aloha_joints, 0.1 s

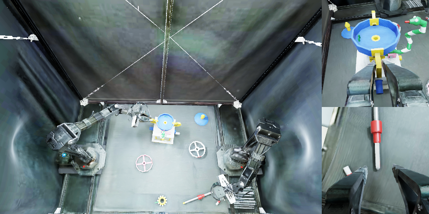R joints 70 -21 63 -43 36 85, -194 -312 64, -16 47 -87, 95 32 0, 39. L joints 48 -6 31 -79 49 105, 201 74 232, -12 -90 -41, -99 14 -2, 8. Camera -230 48 1236, 46 -3 -89, 0 -100 3
[0.843, -0.096, 0.538, -1.380, 0.850, 1.829, 0.13, 1.224, -0.374, 1.093, -0.742, 0.630, 1.482, 0.63]

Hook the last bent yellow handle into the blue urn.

[0.863, -0.068, 0.570, -1.497, 0.889, 1.934, 0.00, 1.224, -0.374, 1.093, -0.742, 0.630, 1.482, 0.64]
